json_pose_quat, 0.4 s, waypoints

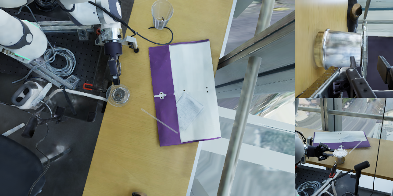R 422 -75 83, 34 -93 -12, 4 -12 99, 36. Camera 569 -139 867, -1 4 -100, 97 25 0
{"arm": {"position": [0.422, -0.075, 0.083], "rotation": [0.651, 0.738, 0.129, 0.118], "gripper": 0.036}}

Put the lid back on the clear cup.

{"arm": {"position": [0.418, -0.074, 0.082], "rotation": [0.646, 0.743, 0.135, 0.112], "gripper": 0.000}}
